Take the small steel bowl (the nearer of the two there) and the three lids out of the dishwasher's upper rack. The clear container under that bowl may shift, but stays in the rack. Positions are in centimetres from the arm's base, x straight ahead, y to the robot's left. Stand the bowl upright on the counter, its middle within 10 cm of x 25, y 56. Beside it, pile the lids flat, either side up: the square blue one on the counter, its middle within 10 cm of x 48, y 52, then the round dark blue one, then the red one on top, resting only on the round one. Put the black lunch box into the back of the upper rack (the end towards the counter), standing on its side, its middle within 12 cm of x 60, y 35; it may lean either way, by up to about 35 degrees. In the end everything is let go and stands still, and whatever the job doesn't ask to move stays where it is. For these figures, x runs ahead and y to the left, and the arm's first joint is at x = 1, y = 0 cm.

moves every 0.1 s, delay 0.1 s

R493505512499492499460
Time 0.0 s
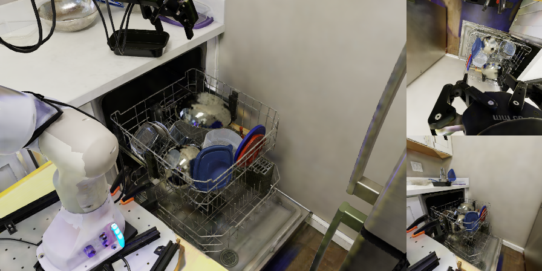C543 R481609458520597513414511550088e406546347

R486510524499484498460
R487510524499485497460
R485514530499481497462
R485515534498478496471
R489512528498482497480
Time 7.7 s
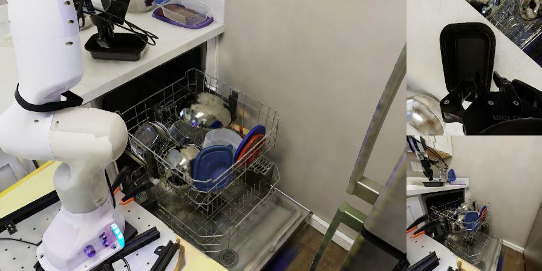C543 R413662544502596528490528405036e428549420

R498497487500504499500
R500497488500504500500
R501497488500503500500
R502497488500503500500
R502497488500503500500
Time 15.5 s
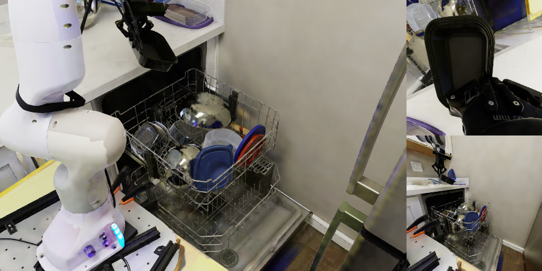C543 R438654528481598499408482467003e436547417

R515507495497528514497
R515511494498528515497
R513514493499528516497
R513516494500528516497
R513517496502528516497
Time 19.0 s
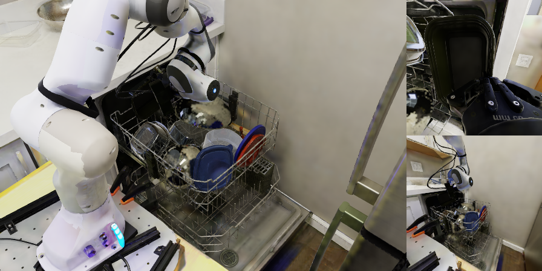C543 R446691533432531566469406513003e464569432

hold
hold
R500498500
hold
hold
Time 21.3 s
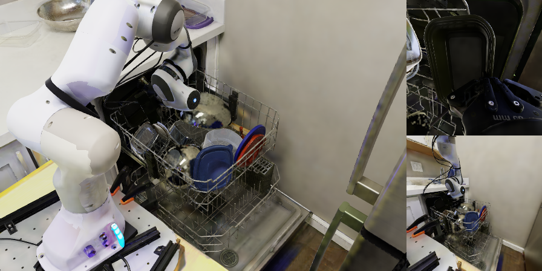C543 R430711544433534566463408511003e461585444

R495519509496499489497
R496515507496500492497
R496514506496500493497
R497514505495500493497
R497515505494501492497
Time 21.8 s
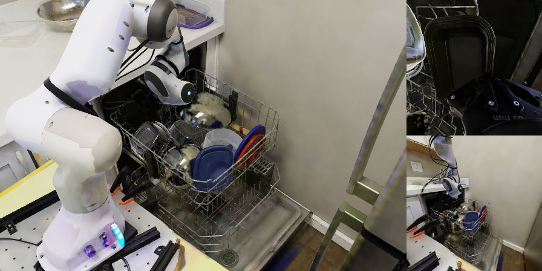C543 R428715546436543563455412514003e457586446

R496514505494500492497
R497512503495500493497
R499510501497500495497
R502508500498500496497
R503507499499500497497
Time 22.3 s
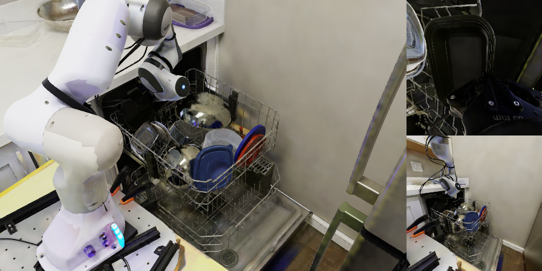C543 R426717548438549561450415518003e454586448

R503507499499500497497
R503507499499500497497
R503507499499500497497
R503507499499500497497
R503506498
R502506498
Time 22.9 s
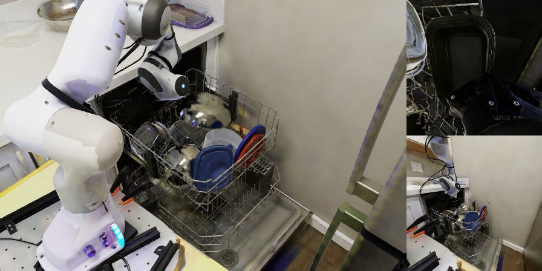C543 R426717548439550561449416519003e453586448

R502505498
R502505497
R502505497
R501504497
R501504497
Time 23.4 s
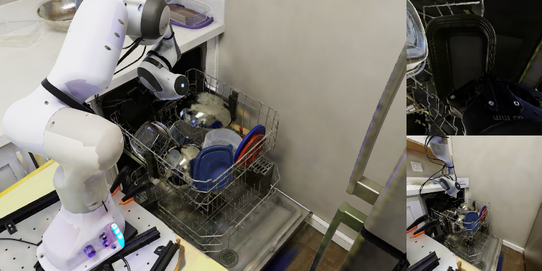C543 R427718548440551561448417519004e452586448

R501504497
R501504497
R500504497
R500503497
R500503497
R500503497
R500503497
R499503497
R499503497
R499503497
R498500499
R500497501
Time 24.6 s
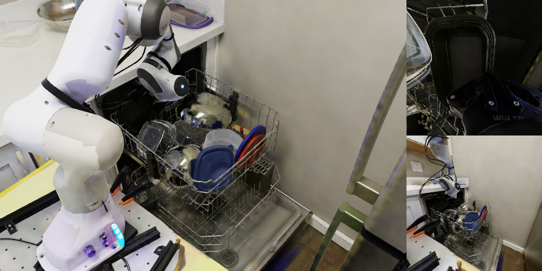C543 R427719547440553561447417519004e452586448

R500497502
R500497502
R500497502500500502537
R500497502500500502537
R499496502500500502534
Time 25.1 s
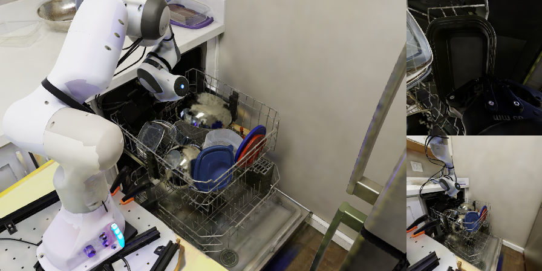C543 R427720547441553560447418520011e452586448

R496492504501500502525
R494489506502499502516
R494487507502499502507
R495488507
R496489506
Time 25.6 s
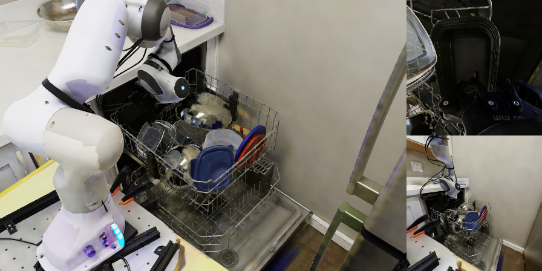C543 R428721546441554560447418520041e452587448

R498491503
R499494501
R500497499
hold
R501501498
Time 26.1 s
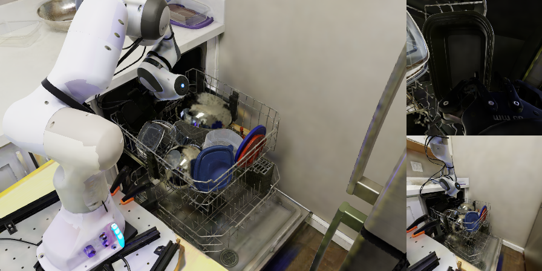C543 R427718548440552561447417518041e452586448

R508494490
R516488483
R525487473
R532487466
R535490461
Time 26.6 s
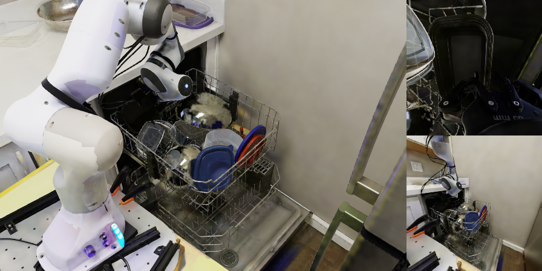C543 R431717545440552561448417519041e454584446

R525493469
R526495471494501496500
R528496472487502491500
R521496478488502492500
R525494478485504489500
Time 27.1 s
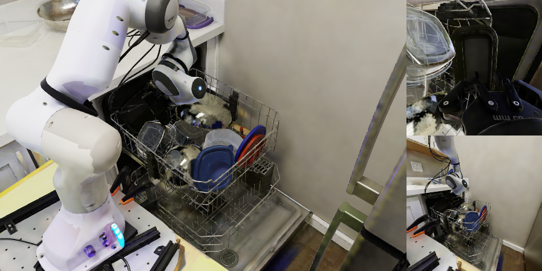C543 R443716534441557558447419525041e458578442

R529495474482505487500
R523498478485504489500
R526497477483504489500
R531498474481505488500
R526499478485504489500
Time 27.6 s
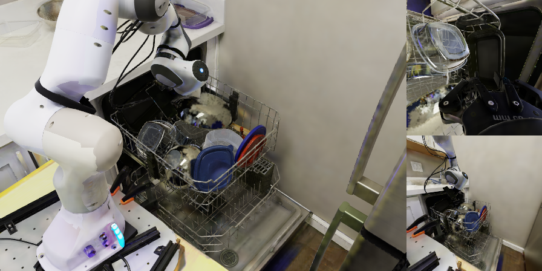C543 R453714527451573547440432542041e454571439

R529497478484505488500
R532497475482505487500
R526498479486504490500
R528496479485505489500
R532497476483506488500
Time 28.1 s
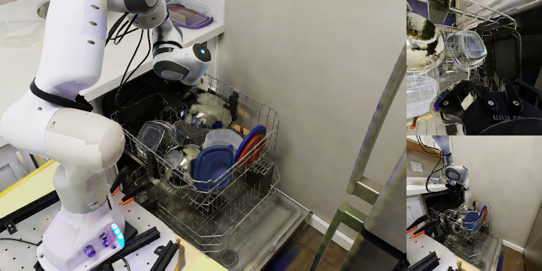C543 R464714519462587532435450557041e449567437

R527497481487505489500
R528496481486505488500
R531496478484505487500
R525497483487504490500
R527496482486504490500
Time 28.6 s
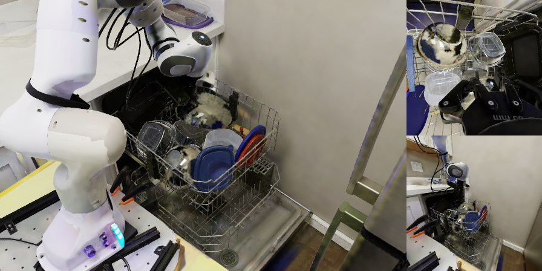C543 R475714510475596515433472569041e444565437

R529495479484505490500
R524496484487504492500
R527496485485504491500
R531497484483504489500
R526499491487503491500
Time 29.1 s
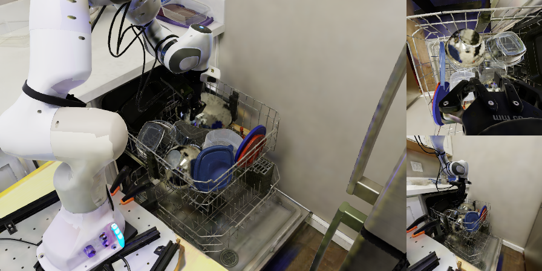C543 R485712501487599497435494576041e440565438

R530501491485503490500
R534503488483503489500
R529504492486502491500
R530510491486502490500
R530515488486503490500
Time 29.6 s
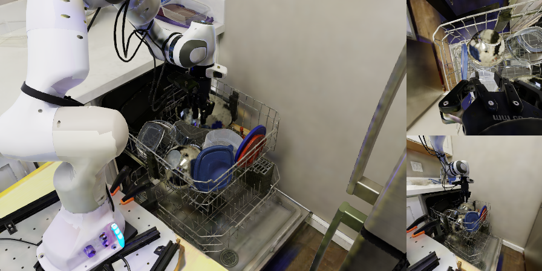C543 R495711492497597478440516578041e437568441

R530517487486502490500
R525522490489501492500
R518524495492500494500
R513523498495500496500
R510520501496499497500
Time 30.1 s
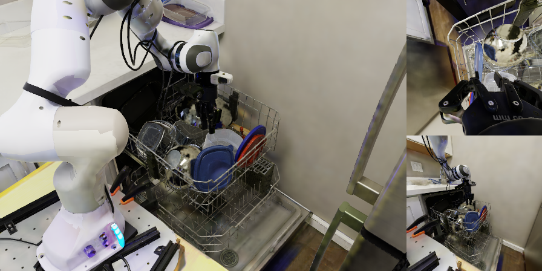C543 R503717484504593464445532577041e437575446

R509516503498499497500
R509513505
R509511506
R509511507500499498500
R509512508
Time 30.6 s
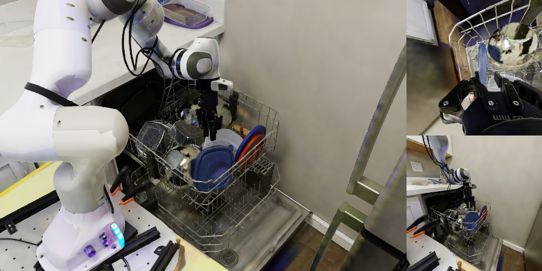C543 R504721481504592460446535576041e437579448

R509513508
R508511510
R507509511
R506507513
R505506514
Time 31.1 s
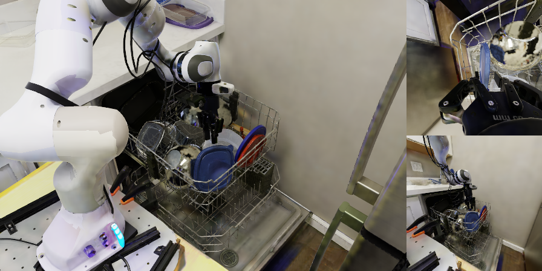C543 R505723479505591459446537576041e437581449

R505506514
R505506514
R504506511
R502505508
R501503504
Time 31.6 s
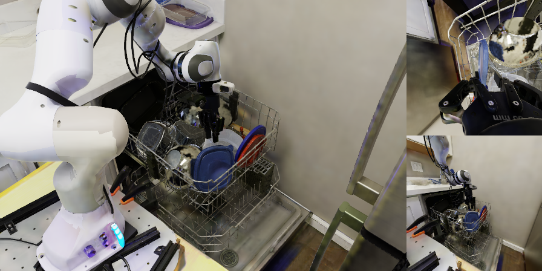C543 R507724482507592460446537576041e437582450

R500502502
hold
R498499500
R498499500
R498499500
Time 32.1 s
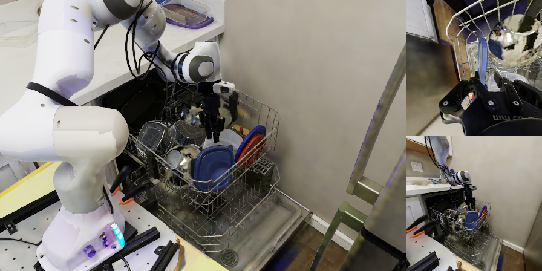C543 R507725482507592461446536576041e438584450

R498499500
R499498500
R499498500
R499498499
R499498499
R500507496499500500500
R501514493
R502520491
R503522490
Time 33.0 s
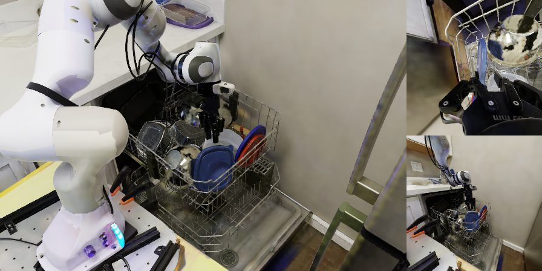C543 R507726482506592461446536576041e438584451

R504521490
R504518492
R503515494
R503514495
R503513495
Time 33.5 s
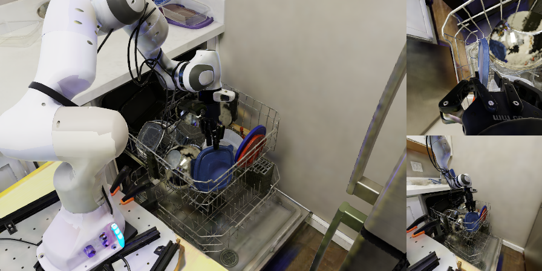C543 R507732479506592460446537576041e439587452

R503513495500500499500
R503511496
R503508497
R503506498
R502504498
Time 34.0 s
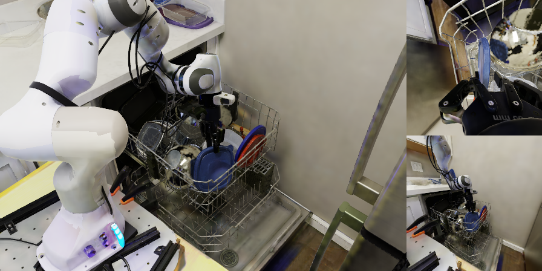C543 R507735478507592460447537576041e439589452

R502504499
R502504499
R502503499
R501502500
hold
hold
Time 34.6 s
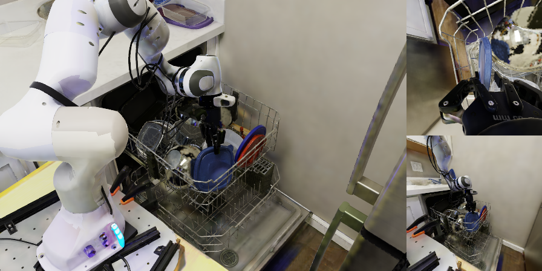C543 R508736478507591460447537576041e440590453

hold
hold
hold
hold
R500500499499500501460
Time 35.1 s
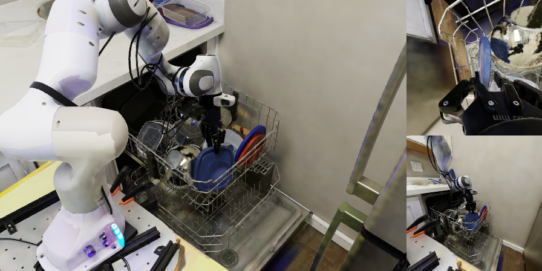C543 R508736478507592461447537576041e440590453

R500500499499500501460
R500500499499500501463
R499499499499500501473
R499499499499500501482
R498499500499500500487
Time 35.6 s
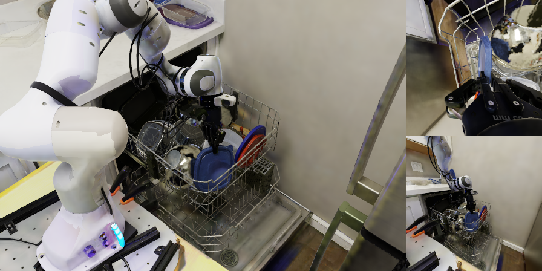C543 R508736478507592460447537576014e440590453

R498499500499500500487
R498499500500500500487
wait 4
R495478508
R492456516
R489435524
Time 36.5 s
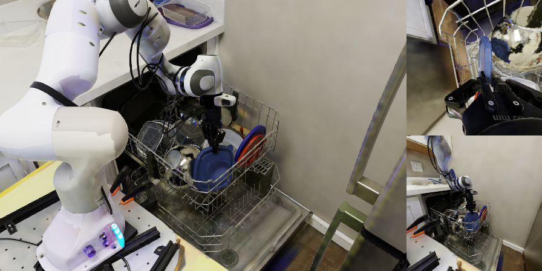C543 R508735479506591460447537576014e440589452

R488421529
R486416528
R486417525502501500490
R484420522505501502490
R482422520509501505490
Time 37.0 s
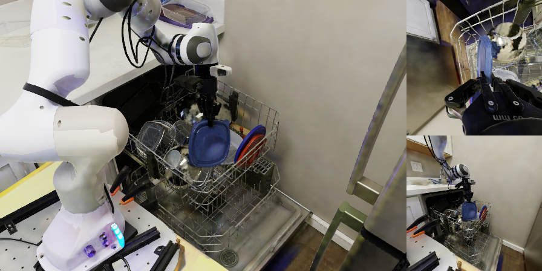C543 R503709490506592461445535575014e435576446

R480428513514501508490
R478433506517501511490
R474439499520500514490
R471444497522500516490
R469448497524500517490
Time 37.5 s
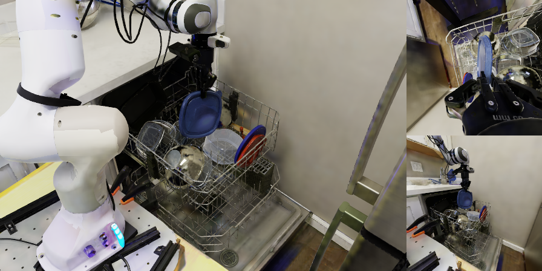C543 R496685499495597478442515580014e436559433

R469450499525499517490
R469451500525499516490
R470451501525499515490
R470451501525500515490
R470452502525500514490
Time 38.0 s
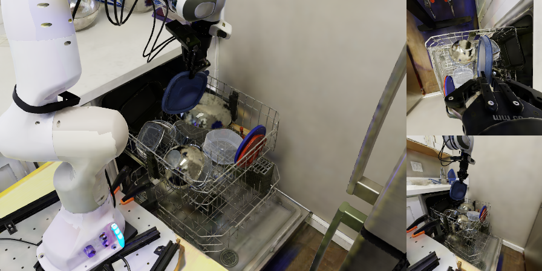C543 R486665502473596505441480578014e439546414

R469456503525500514490
R466459504524500514490
R463466505523500514490
R461472506521500513490
R468482503516500510490
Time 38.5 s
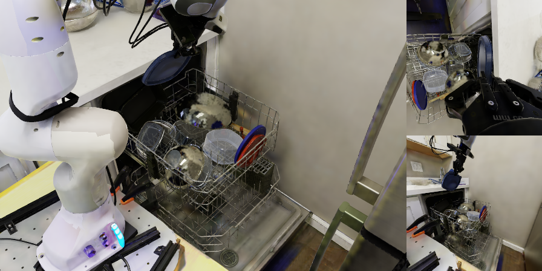C543 R474648508455583533448446566014e440541400

R467489505515500509490
R465494507515501509490
R464496509514501509490
R462502510513501508490
R461505511512501507490
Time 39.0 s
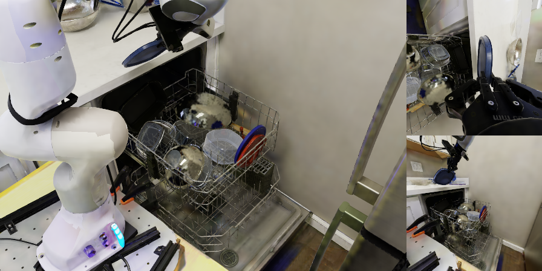C543 R460642514443568547456427552014e439539396

R459508513511502507490
R472510507508502504490
R474516508506502503490
R474520511506503503490
R469523514507503504490
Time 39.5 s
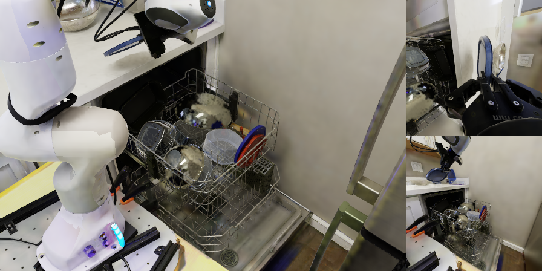C543 R444641520436554555464416540014e438540397

R477523510504503502490
R476526510504502502490
R475525512504502502490
R472525513505502503490
R477524509503502502490
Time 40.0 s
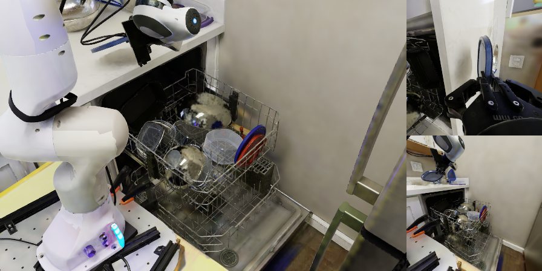C543 R432645526434544560469410531014e436541403

R480523508503501502490
R484520507503501502490
R487517507502502502490
R490517507502502501490
R492516506
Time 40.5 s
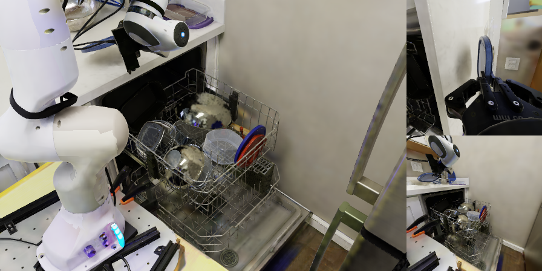C543 R422648530432537563473407526014e434543409

R494515505500501500490
R495515504500501500490
R496514503
R497515503500502500490
R497515503
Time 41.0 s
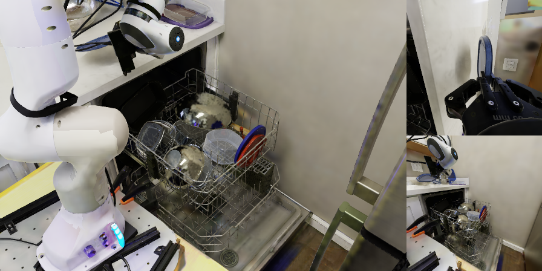C543 R418650533431534564475406523014e433544412

R499514501
R501514500
R503512499
R504512498
R504512498
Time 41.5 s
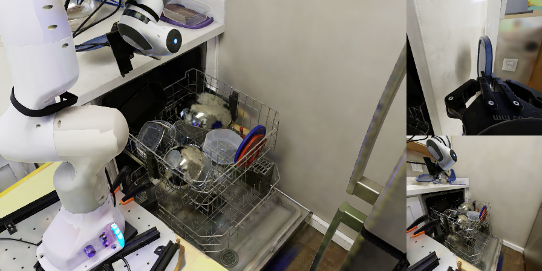C543 R417650534431533564475406522014e432545413

R504512497
R504511497
R504509498
R504505498
R503502499
R502500499
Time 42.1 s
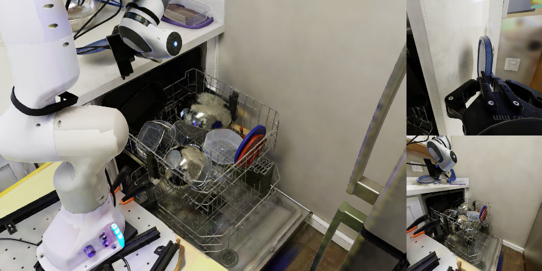C543 R417654534432534564475406524014e432546414

R501499499
R500498499
R500498499
R499498499
R499498499
R499498499
R499498499
R500498499
R500498498
R500499498
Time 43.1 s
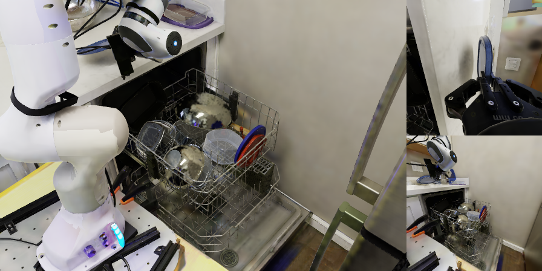C543 R418654534432535565475406524014e432546414

hold
hold
hold
hold
R498506503
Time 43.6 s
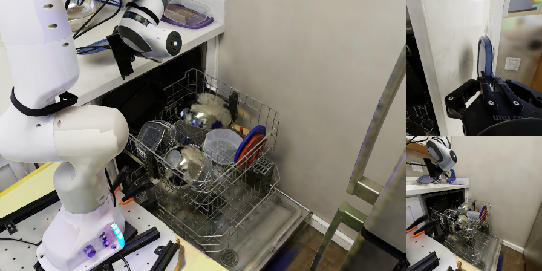C543 R418653533432535565475406524014e432545414

R496511506
R495515508
R495518509
R495519510
R496518511
R496516513
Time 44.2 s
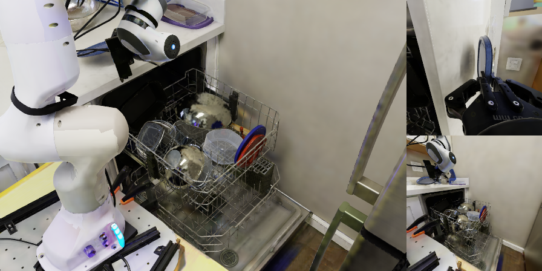C543 R416656533433535565475406524014e432546416

R496515514
R496514515
R496512514
R497509513
R498507511
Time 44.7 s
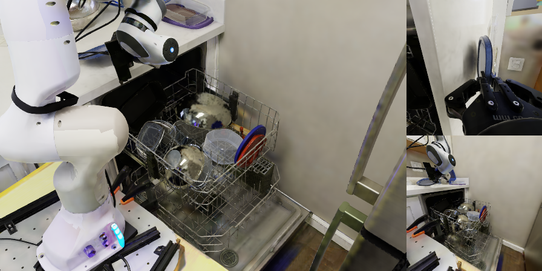C543 R415659534433535565475406525014e431548418

R499506510
R499505510
R499505510
R499505509
R499505506
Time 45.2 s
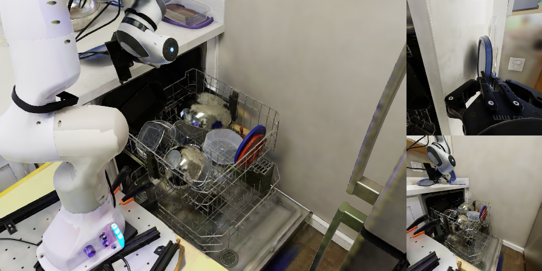C543 R415660536433535565474406524014e431548420

R500503503
hold
R502500499
R501500498
R500499498
